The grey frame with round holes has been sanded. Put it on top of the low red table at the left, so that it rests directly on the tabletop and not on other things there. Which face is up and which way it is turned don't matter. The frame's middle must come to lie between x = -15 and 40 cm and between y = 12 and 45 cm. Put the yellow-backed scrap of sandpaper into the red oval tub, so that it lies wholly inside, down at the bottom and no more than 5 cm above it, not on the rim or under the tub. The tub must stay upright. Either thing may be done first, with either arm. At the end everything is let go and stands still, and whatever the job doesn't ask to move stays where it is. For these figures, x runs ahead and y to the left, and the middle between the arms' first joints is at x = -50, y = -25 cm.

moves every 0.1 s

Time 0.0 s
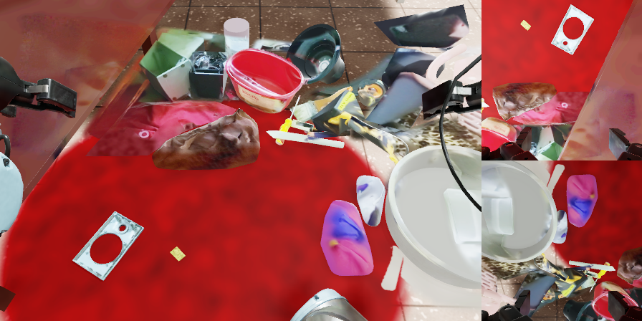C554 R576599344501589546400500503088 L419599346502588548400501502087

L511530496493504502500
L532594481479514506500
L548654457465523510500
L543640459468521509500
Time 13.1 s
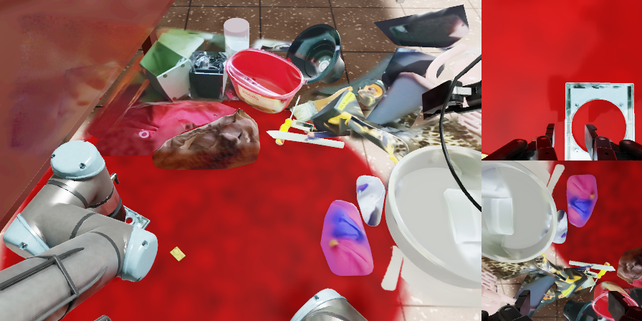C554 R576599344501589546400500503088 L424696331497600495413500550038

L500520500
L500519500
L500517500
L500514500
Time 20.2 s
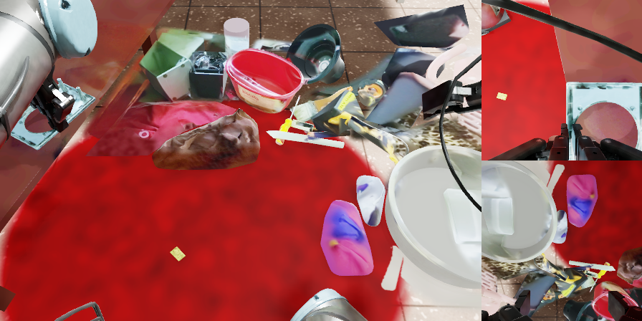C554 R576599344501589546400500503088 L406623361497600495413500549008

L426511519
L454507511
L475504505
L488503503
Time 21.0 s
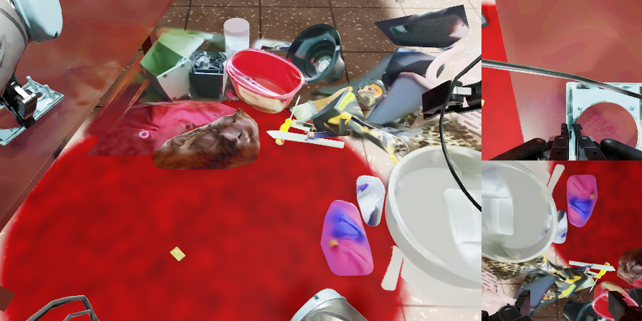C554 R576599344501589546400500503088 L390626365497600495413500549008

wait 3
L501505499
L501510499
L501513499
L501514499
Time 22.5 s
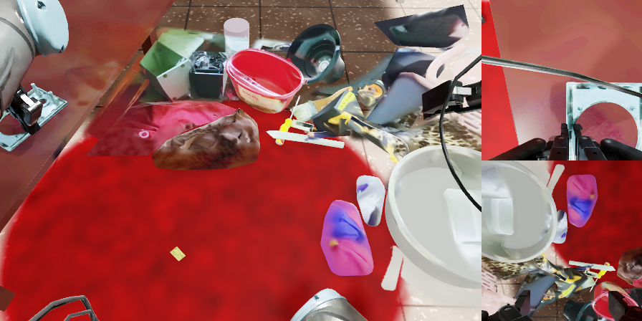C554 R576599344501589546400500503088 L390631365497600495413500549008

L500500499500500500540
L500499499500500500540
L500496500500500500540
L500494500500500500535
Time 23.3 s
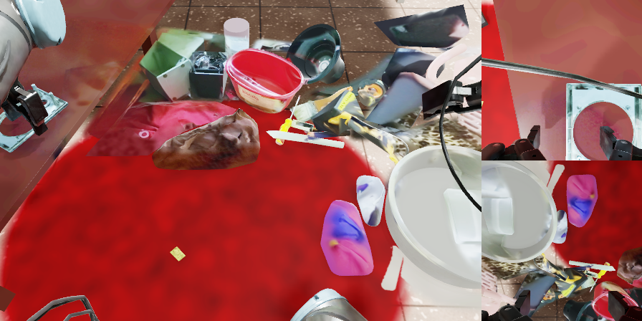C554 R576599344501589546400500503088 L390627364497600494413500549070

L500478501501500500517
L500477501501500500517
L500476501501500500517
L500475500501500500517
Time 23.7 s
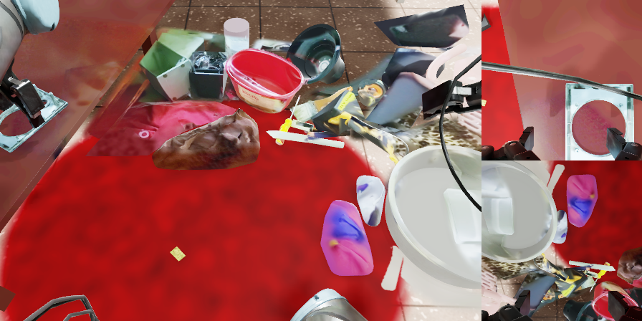C554 R576599344501589546400500503088 L390623365497600494413500549085

L500474500500500500505
L500473500
L500475500
L500482500
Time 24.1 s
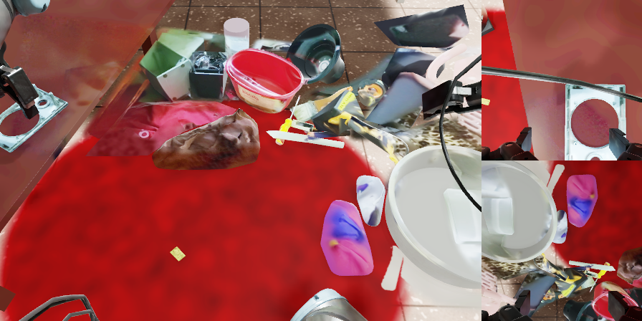C554 R576599344501589546400500503088 L390616364497600494413500549087

L500488501
L500493501
L500496501
L500498501
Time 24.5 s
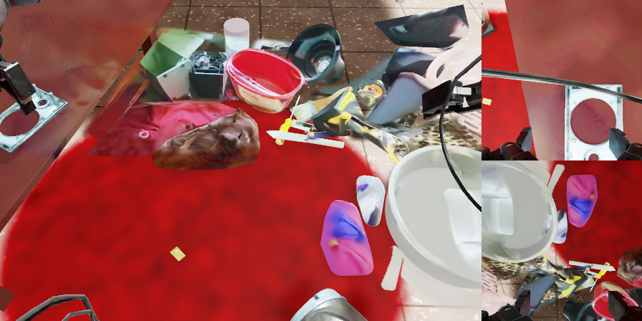C554 R576599344501589546400500503088 L390614365497600494413500549087

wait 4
R499502502
R494506507499498501500
R487514515497495502500
R477524524495491502500
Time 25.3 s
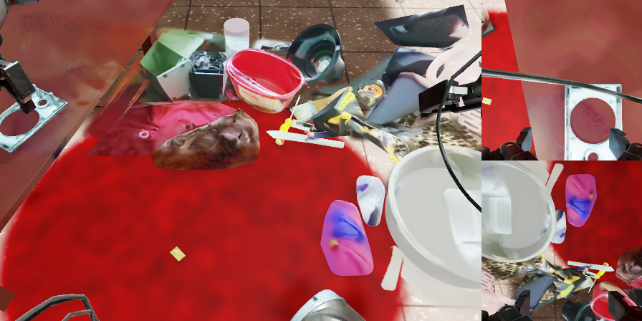C554 R575600345500589546400499501088 L390614365497600494413500549087

R465535533493488503500
R450547541491484503500
R434558547489481503500
R415570549488478502500
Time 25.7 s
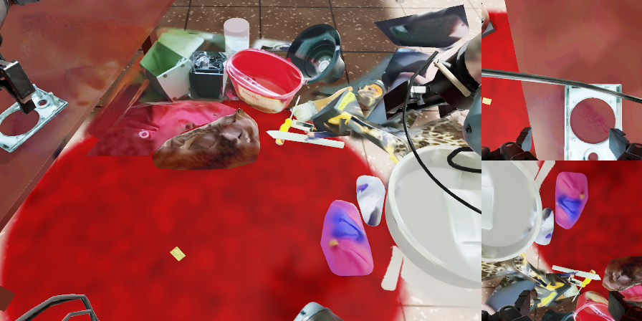C554 R564610355492592539401496489088 L390614365497600494413500549087

R397580546486476501500
R415565534489481500500
R402572526488480499500
R388580516488479498500
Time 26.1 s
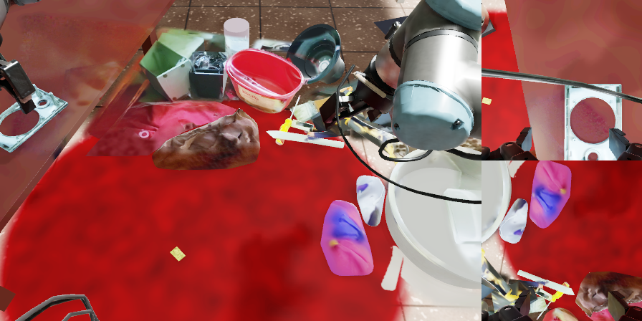C554 R542627364486595527404494472088 L390614365497600494413500549087

R409565510491483498500
R392576500490481496500
R380584487490479494500
R403568486492483495500
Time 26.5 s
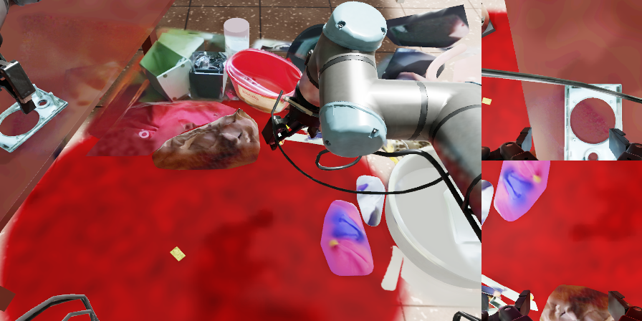C554 R516645366485597517410493457088 L390614365497600494413500549087

R391578473491481494500
R421557477494486495500
R409568464493483494500
R402576450493482492500
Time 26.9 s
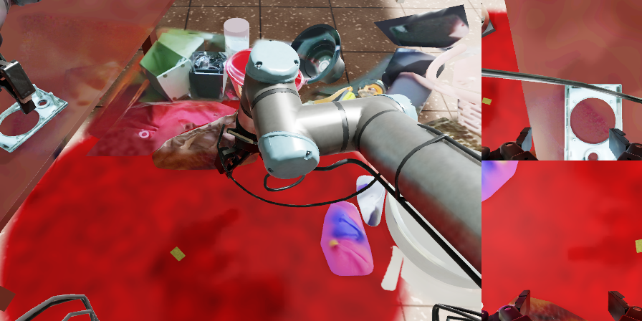C554 R493662360488599508416494446088 L390614365497600494413500549087

R420562456495485494500
R416568444495484493500
R420569437496483492500
R422570430496483492500
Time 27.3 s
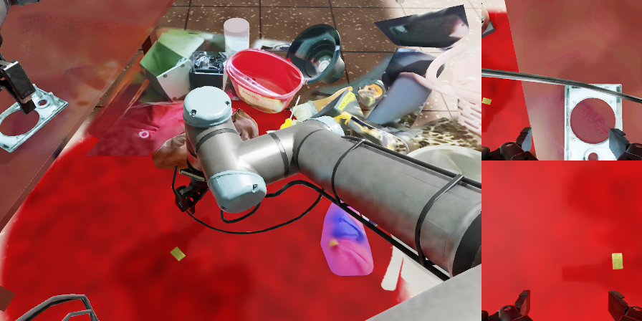C554 R473678347493600503424496435088 L390614365497600494413500549087

R430567429497484492500
R443557436498486493500
R459543450499490495500
R475528467499493496500
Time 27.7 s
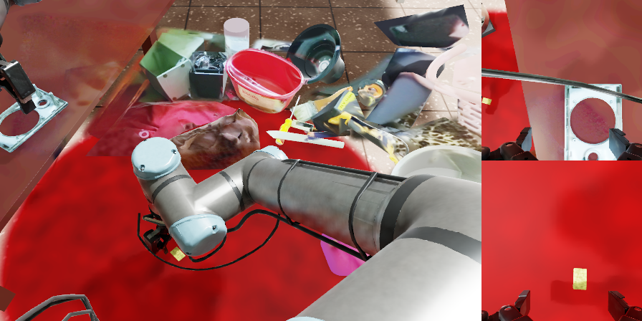C554 R458692332499600500432499426088 L390614365497600494413500549087

R486517480500496498500
R493509490
R497505495
R499503498
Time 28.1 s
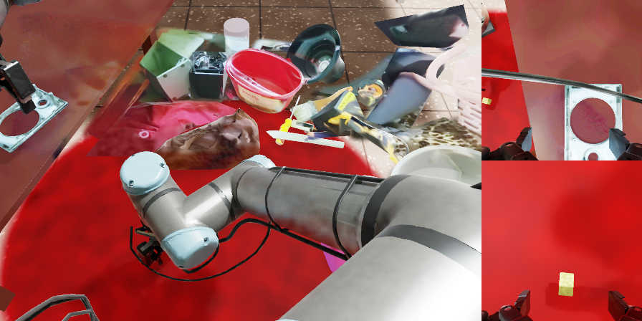C554 R455695328500600500434500425088 L390614365497600494413500549087

R500502499
R500501499
hold
hold
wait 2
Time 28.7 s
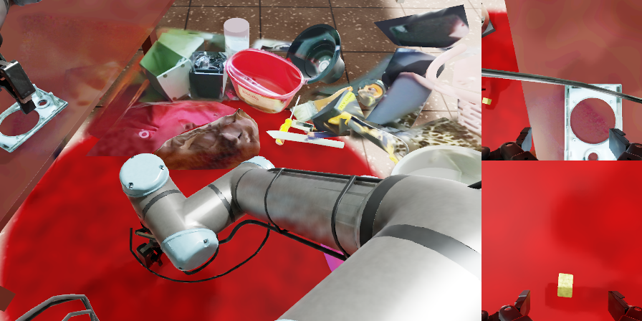C554 R455695328500600500435500424088 L390614365497600494413500549087

R501504501500501500466
R502509501500503500466
R502515502500504500466
R502520502500505500490
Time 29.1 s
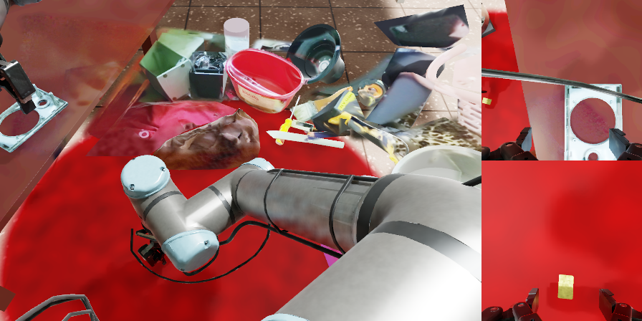C554 R456697328500600500433500426064 L390614365497600494413500549087

R502519502500504500483
R501517501500503500500
R501515501
R501512500
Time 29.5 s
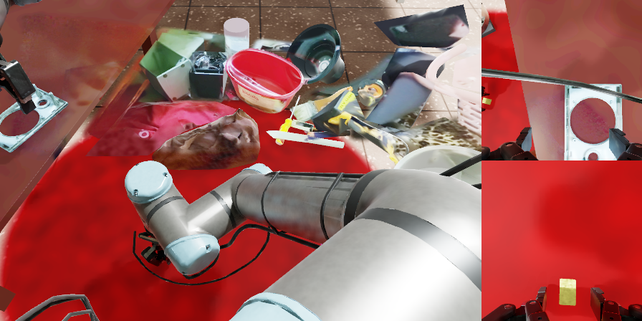C554 R456701328500600500431500427054 L390614365497600494413500549087

R501510500
R501507500
R500504501
R500502501500500500460
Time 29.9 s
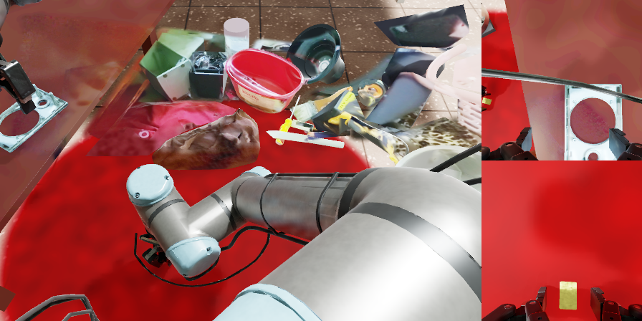C554 R456703328500600500431500428054 L390614365497600494413500549087

R500501501500500500460
R500501501500500500460
hold
R500500501500500500463
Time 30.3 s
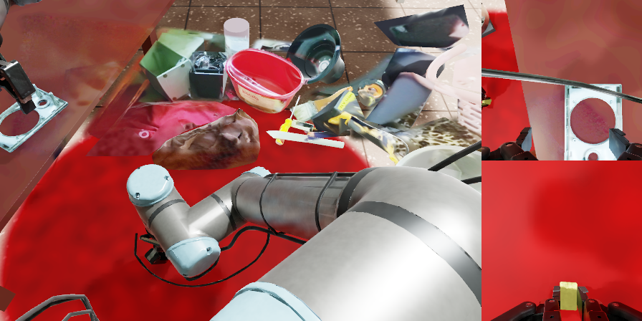C554 R456704328500600500431500428021 L390614365497600494413500549087

R500500501500500500478
R500500500500500500481
R500500500500500500481
R500500500500500500481
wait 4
R500497500
R500494500
R500488500
R500482500
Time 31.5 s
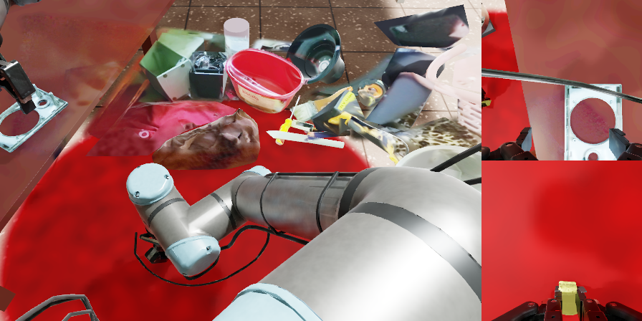C554 R456702329500600500431500428019 L390614365497600494413500549087

R500478500
R500476500
R500475500
R500474500
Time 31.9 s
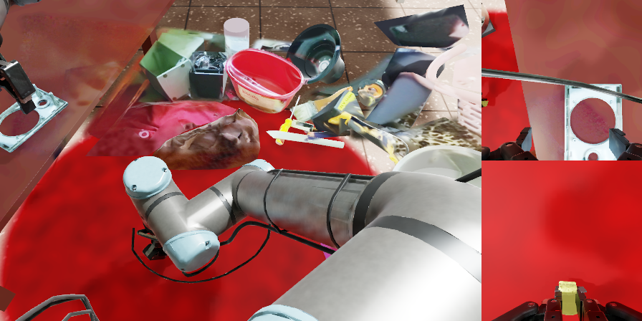C554 R456697329500600500431500428019 L390614365497600494413500549087

R500476500
R500482500
R500488500
R500493500
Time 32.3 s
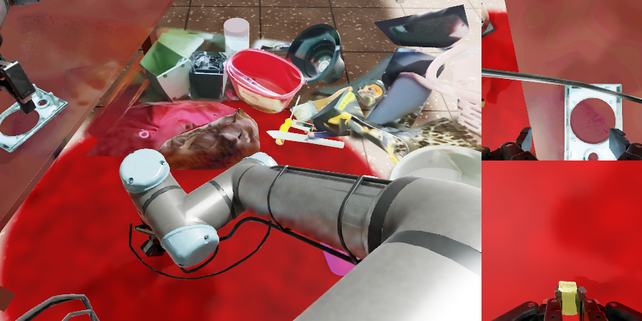C554 R456693329500600500431500428019 L390614365497600494413500549087

R500496500
R500498500
hold
hold
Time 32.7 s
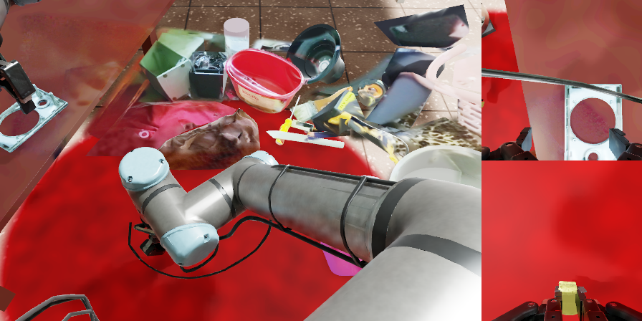C554 R456692329500600500431500428019 L390614365497600494413500549087

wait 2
R499500505500501500490
R497496519500505500490
R494491542501510501490
R492485569501516502490
R493479598502522503490
